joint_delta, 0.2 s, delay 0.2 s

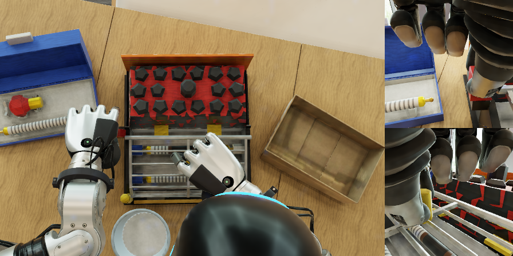R joints -31 -58 30 -31 -65 -10 12, 212 18 122, 18 35 -92, -53 -76 -39, 17, tips -10 -91 134, -11 -119 136, 0 -89 87, 13 -92 84, 29 -94 79. L joints -27 24 -39 -32 74 64 -30, 243 148 124, 13 -12 -99, 97 20 10, 17, tips -6 89 141, -8 118 143, 3 86 87, 16 91 87, 32 92 84. Camera 149 27 879, 16 0 -99, 18 -98 3

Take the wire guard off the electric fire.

R479507504512499489506483t500500500i500500500 L479490484508522514471518t499497501i499506501
